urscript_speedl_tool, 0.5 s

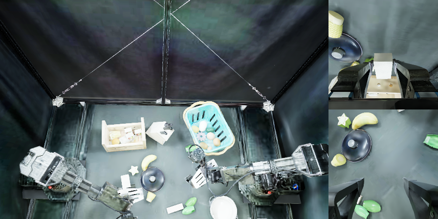R 145 1108 226, -49 85 19, 71 26 65, 67. L -147 1144 168, -8 93 37, -98 0 -20, 35. Camera 1225, 2 90 45, 100 -2 0

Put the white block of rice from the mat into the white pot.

speedl(in_tool([0.042, -0.121, 0.038, -0.44, -0.55, 0.47]), a=5) # right
rq_move(0) # right
speedl(in_tool([0.083, -0.174, -0.073, -0.02, 0.01, -0.05]), a=5) # left
rq_move(178) # left
